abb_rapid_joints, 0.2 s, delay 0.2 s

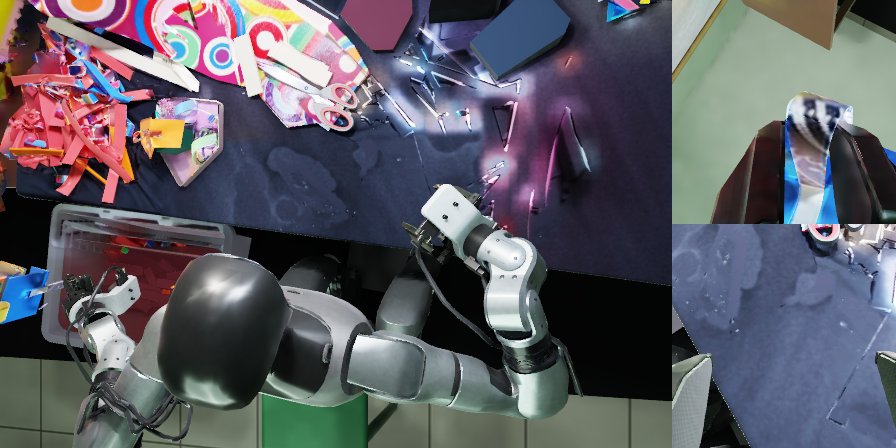R joints -3 -65 -37 -42 56 65 58, 197 -145 198, 31 72 -62, 85 -50 -17, 65. L joints 85 33 34 -37 49 33 -8, -35 457 150, 28 83 -49, -85 -1 -52, 16. Camera 181 -173 934, -4 21 -98, 16 -96 -21
T_ROB_R: MoveAbsJ [-3.1,-64.9,-37.2,-42.5,56.5,65.5,58.3], vmax, fine, tool0;
T_ROB_R: g_MoveTo 65.0;
T_ROB_L: MoveAbsJ [84.7,33.5,33.7,-36.6,49.3,32.9,-7.7], vmax, fine, tool0;
T_ROB_L: g_MoveTo 15.7;

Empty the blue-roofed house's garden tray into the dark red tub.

T_ROB_L: MoveAbsJ [67.9,25.7,18.5,-27.7,70.5,49.7,2.4], vmax, fine, tool0;
T_ROB_L: g_MoveTo 0.0;
